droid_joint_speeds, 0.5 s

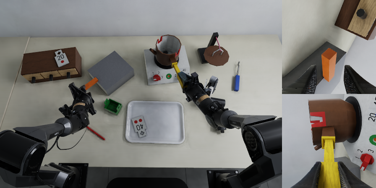R joints 24 106 -32 -17 -58 100, 404 -132 150, 84 50 -20, -20 -5 -98, 22. L joints -20 93 -23 -45 -34 -89, 348 287 95, 80 18 -57, 45 44 78, 37. Camera 0 -1 855, 41 5 -91, 5 -100 -3

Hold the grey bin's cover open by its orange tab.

[-0.01, 0.07, -0.10, -0.01, 0.03, 0.01, 1.00, 0.00, 0.00, 0.00, 0.00, 0.00, 0.00, 0.61]
